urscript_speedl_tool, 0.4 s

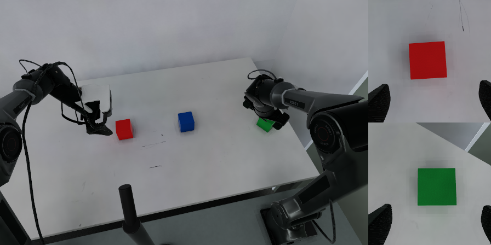R 264 611 476, 36 87 34, 68 0 -73, 93. L -248 599 448, 40 91 10, 18 3 -98, 94. Camera 700, 0 81 59, 100 1 0

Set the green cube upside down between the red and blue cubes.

speedl(in_tool([0.003, 0.003, 0.107, 0.02, 0.01, -0.03]), a=5) # right
rq_move(65) # right
speedl(in_tool([0.006, 0.001, -0.005, 0.01, 0.02, -0.02]), a=5) # left
rq_move(1) # left
